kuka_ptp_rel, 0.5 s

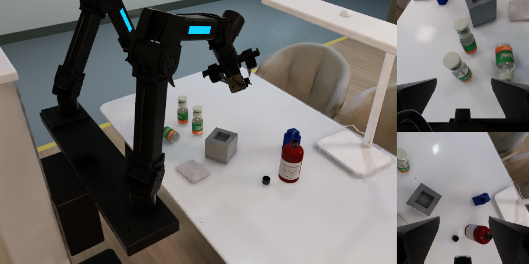R joints 24 98 82 -36 4 140, 426 -76 351, 55 20 -81, 76 -52 39, 64. L joints 26 127 65 -19 48 -76, 389 300 142, 39 -61 -69, -92 -25 -30, 84. Camera -269 -857 871, 47 67 -57, 82 -58 0

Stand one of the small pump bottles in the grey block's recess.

R: PTP_REL {A1 -1.11, A2 3.14, A3 2.99, A4 -4.15, A5 -1.62, A6 6.48}
R: GRIP(62.3)
L: PTP_REL {A1 -0.33, A2 8.42, A3 7.14, A4 -1.87, A5 2.62, A6 -5.92}
